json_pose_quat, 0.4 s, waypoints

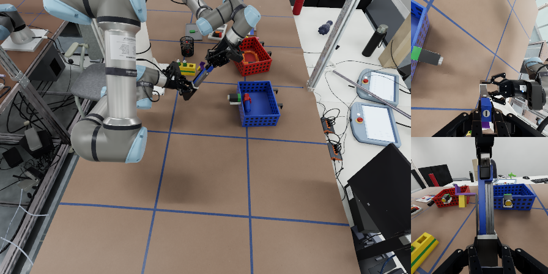R 297 -173 114, 76 34 -55, 33 -93 -12, 43. L 384 -156 232, -56 -12 -82, -75 -34 57, 21. Camera 416 -1124 1014, -3 58 -82, 100 6 1
{"right": {"position": [0.297, -0.173, 0.114], "rotation": [0.134, -0.872, -0.122, -0.454], "gripper": 0.043}, "left": {"position": [0.384, -0.156, 0.232], "rotation": [0.217, 0.791, -0.532, -0.209], "gripper": 0.021}}

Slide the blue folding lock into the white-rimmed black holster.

{"right": {"rotation": [0.134, -0.873, -0.122, -0.453], "gripper": 0.003}, "left": {"position": [0.370, -0.158, 0.212], "rotation": [0.216, 0.791, -0.532, -0.210], "gripper": 0.000}}
